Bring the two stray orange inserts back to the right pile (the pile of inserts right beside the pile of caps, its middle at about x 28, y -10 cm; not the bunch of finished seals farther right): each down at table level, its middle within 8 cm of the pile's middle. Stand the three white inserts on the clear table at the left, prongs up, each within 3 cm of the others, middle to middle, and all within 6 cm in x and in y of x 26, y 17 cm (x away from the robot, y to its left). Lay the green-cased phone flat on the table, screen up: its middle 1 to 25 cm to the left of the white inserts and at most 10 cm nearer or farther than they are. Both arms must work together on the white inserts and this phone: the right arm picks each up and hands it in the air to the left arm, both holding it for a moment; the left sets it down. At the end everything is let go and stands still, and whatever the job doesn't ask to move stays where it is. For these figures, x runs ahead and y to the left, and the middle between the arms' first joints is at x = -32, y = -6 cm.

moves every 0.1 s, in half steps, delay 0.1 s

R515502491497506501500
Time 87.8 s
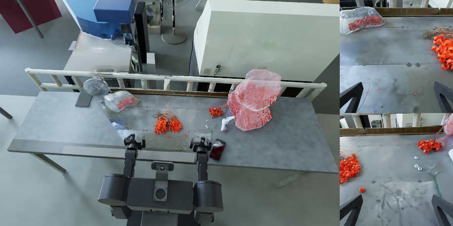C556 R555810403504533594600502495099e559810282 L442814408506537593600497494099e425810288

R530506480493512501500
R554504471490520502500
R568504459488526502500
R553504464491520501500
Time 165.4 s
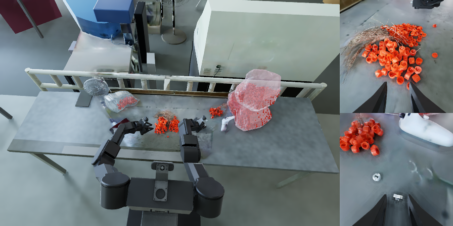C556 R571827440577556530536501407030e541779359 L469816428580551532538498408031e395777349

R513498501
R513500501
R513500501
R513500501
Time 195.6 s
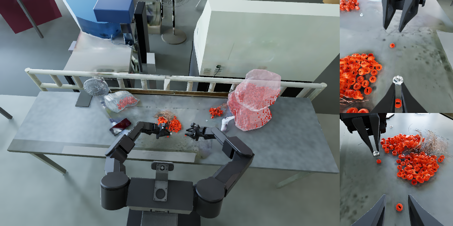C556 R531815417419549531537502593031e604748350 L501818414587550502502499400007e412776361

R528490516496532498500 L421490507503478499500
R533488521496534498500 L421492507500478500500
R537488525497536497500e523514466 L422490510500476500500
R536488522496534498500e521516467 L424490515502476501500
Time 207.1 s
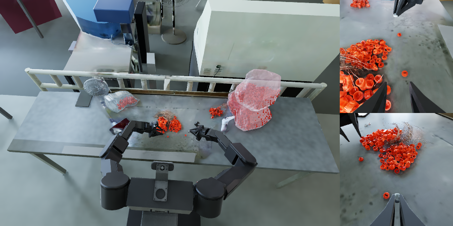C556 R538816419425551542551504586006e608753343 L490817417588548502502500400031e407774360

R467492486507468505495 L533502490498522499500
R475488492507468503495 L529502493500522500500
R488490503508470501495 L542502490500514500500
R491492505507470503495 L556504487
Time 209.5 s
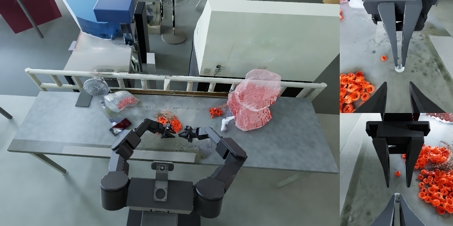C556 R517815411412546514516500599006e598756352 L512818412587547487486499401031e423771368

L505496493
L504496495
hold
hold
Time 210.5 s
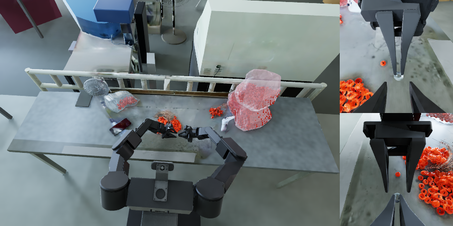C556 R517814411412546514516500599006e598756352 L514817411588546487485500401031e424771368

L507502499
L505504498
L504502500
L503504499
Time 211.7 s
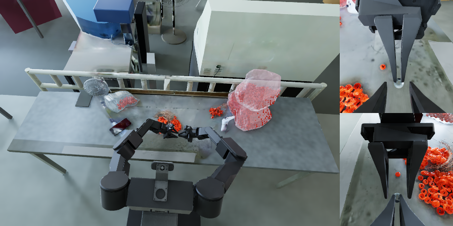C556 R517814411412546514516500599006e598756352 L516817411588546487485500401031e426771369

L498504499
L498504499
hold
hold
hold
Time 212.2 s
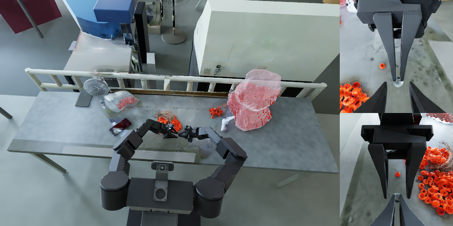C556 R517814411412546514516500599006e598756352 L516817411588546487485500401031e426771369

hold
L499500502500500500475
L499498502500500500475
L499500502500500500487
hold
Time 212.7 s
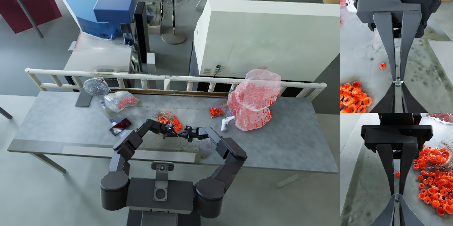C556 R517814411412546514516500599006e598756352 L516817411588546487485500401008e426771369

hold
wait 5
R500500500500498500527
R500500500500498500527
R504504502500500500522
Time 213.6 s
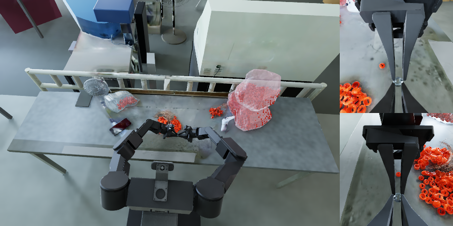C556 R517814410412546513515500599019e598756352 L516817411588546487485499401008e426771369

R503502503
R503504503
R503504503
R503502503
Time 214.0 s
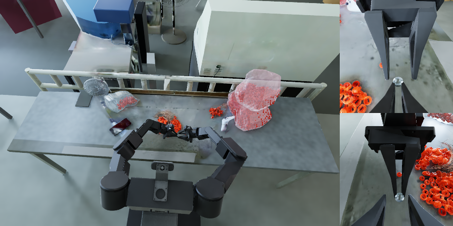C556 R517814410412546513515500599031e598756352 L516818411588546487485499401008e425772368

R513502501 L480498502500494500500
R525500498 L456498505499486502500
R539502501499504497500 L434492506499482497500
R543502507500508496500 L412498512500478500500
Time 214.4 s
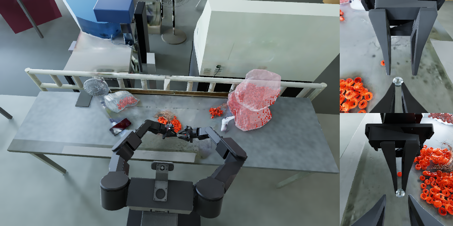C556 R518814410411545512514500599031e598756351 L513818411587548491490499400008e422773366

R550502511500512496500 L413494515502476501500
R534498506499508497500 L452488505503486499500
R521498502499512497500 L455486503501488498500
R514496504497516497500 L442484508501482498500
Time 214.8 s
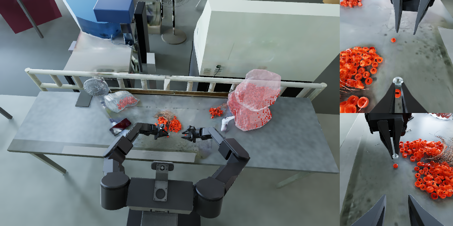C556 R524815412414548517519500598031e601755350 L499819414587550503504498400008e410777359

R512494497497516497500 L420488509503478499500
R509500489496508498500 L432498506502484501500
R505498489498508499500 L444492509500484500500
R508498497497514497500 L444484515501480498500
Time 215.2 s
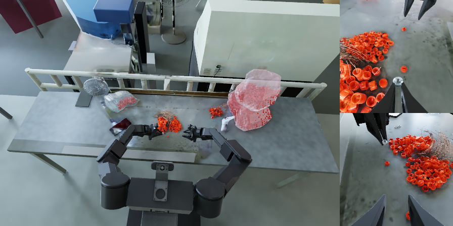C556 R526815414418551525530500596031e603755347 L487819416585551514517499402008e401778353

R509496493497516497500 L429484513503478499500
R507498490498510499500 L437494510499484502500
R504496491498508499500 L444492513500484500500
R505498498497514497500 L443486526503480499500
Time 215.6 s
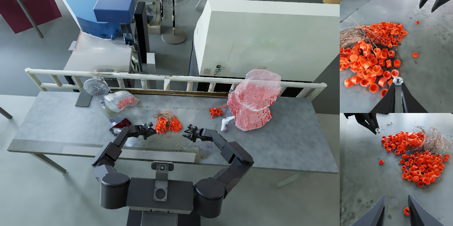C556 R527815415422554532539500592031e605755345 L476819419581552525530499405008e395778347

R507496499497516497500 L432488527502476501500
R506496492498508499500 L443494517499484502500e478502475
R504498491498508499500 L446492518500484500500e483502479
R508500497497516497500 L443492532500478500500
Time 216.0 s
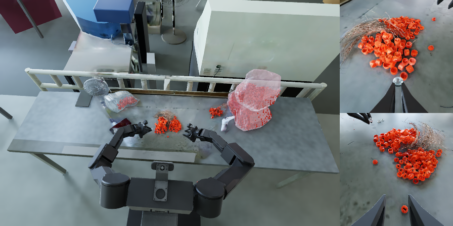C556 R528815416427557539547500588031e606756343 L466818424577553536542499409008e391778344

R507500494496518498500 L430494535499474502500
R504502491497518497500 L421498538499468502500
R503502493495518496500 L420504533498466504500
R500498489496510498500 L445506518499478502500
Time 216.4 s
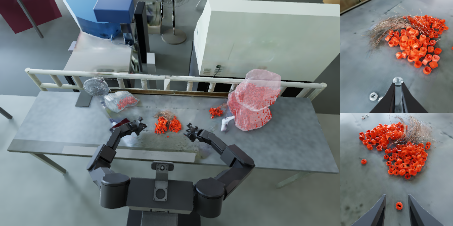C556 R529816418436561548559499580031e607758341 L456818432568554549559500419008e389778342

R502506494e502516486 L463510510500490500500
R508516497e498516488 L467514512
R509524499 L461522514499494502500
R512526503 L462524512498492504500
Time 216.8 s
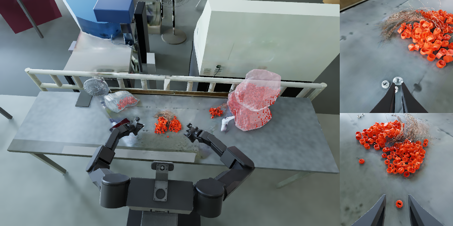C556 R530817418438561549562499579031e607760339 L450821433565554553564500423008e389779340

R504524502 L470514513
R497520497 L478506510
R493516495 L483506508
R494518493 L489508504
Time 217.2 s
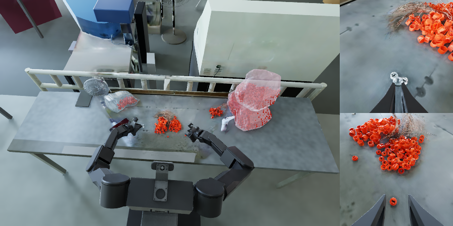C556 R532819419439561550563499578031e607760340 L447824435563555555566500425008e389779340

R494522493 L492512503
R492522492 L492516503
R493522491 L492512503
R493518491 L496506505
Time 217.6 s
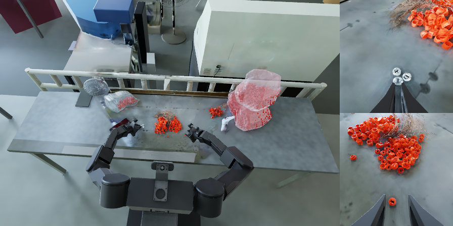C556 R532820420439561550563499578031e606761340 L445827435562556555566501425008e389779340

R493516491 L498498504
R493514491
R492516488
R493512491
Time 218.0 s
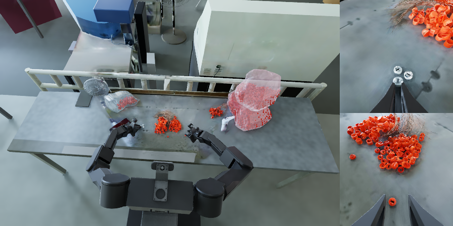C556 R532821420439561550563499578031e606761340 L445827435562556555566501425008e389778341

R498506495
hold
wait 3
R500506500 L502500501501500498509
R500512500 L500500500501500498509
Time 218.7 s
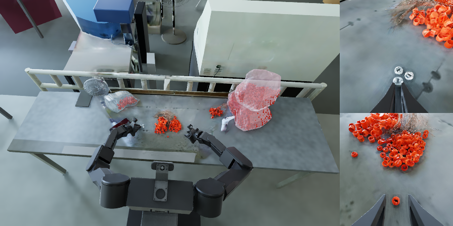C556 R532822419439562549562500578031e605762340 L445827435562555556566501425009e389778341

R500512500 L500500500498500499507
R497516497
R498518495
R498522495
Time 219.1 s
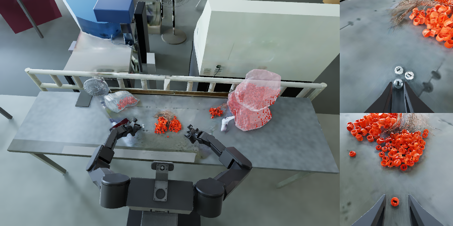C556 R531824419439561550562499578031e605762340 L445827435562556555566501425016e389778341

R500516496
R499514497
R501510498
R499510497
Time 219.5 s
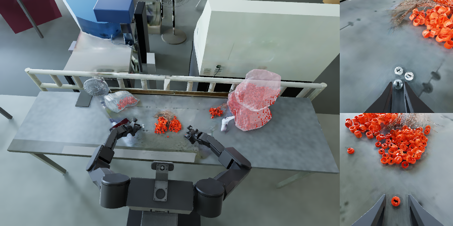C556 R531826419439561550562500578031e604763340 L445827435562555555566500425016e389778341

R500508496
R499506497
R499504497
R499504497
R499504497
R499504497
hold
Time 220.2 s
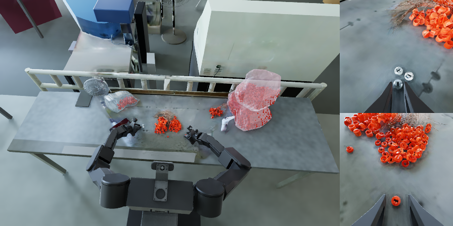C556 R531827419439562549562500578031e604763340 L445827435562555555566500425016e389778341

hold
hold
R501500498500500500469 L495480496
R501500498500500500469 L491460492
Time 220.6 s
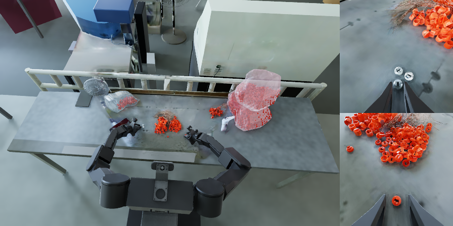C556 R531827419439562549563500578025e604764340 L445827435562556555566499425016e388778341

R501500498500500500482 L476442479
R500500500500500500493 L459432469506500501500
R500500500500500500493 L455458468
R500480500500500500493 L471472472
